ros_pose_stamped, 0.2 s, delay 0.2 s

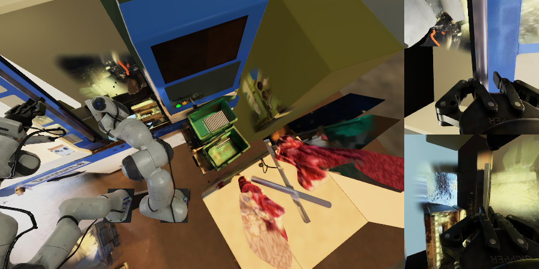R 660 220 263, 43 36 -83, 77 34 54, 12. L 484 313 628, 94 9 -34, -9 100 0, 38. Camera 157 -420 1206, 28 0 -96, 0 -100 0
right_pose: {position: {x: 0.6596, y: 0.2203, z: 0.2626}, orientation: {x: 0.502, y: 0.815, z: 0.275, w: 0.092}}
right_gripper: {position: 0.0117}
left_pose: {position: {x: 0.4838, y: 0.3132, z: 0.6281}, orientation: {x: -0.038, y: 0.818, z: 0.026, w: 0.573}}
left_gripper: {position: 0.0383}

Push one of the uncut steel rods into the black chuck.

right_pose: {position: {x: 0.6644, y: 0.2383, z: 0.2658}, orientation: {x: 0.508, y: 0.805, z: 0.286, w: 0.107}}
right_gripper: {position: 0.0000}
left_pose: {position: {x: 0.4839, y: 0.3131, z: 0.6281}, orientation: {x: -0.038, y: 0.818, z: 0.026, w: 0.574}}
left_gripper: {position: 0.0382}
